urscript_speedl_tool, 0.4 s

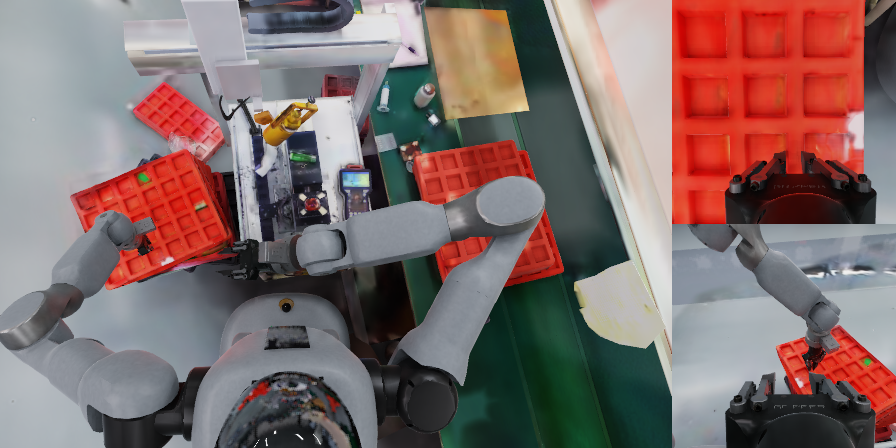R -156 915 83, -77 64 -2, -2 0 100, 40. L -475 1377 181, 1 100 0, 46 -1 -89, 18. Camera 1161, 13 97 20, 99 -13 0

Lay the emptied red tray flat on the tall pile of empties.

speedl(in_tool([0.000, 0.000, 0.000, 0.00, 0.00, 0.00]), a=5) # right
rq_move(149) # right
speedl(in_tool([0.001, 0.001, 0.013, 0.00, 0.00, 0.00]), a=5) # left
rq_move(255) # left
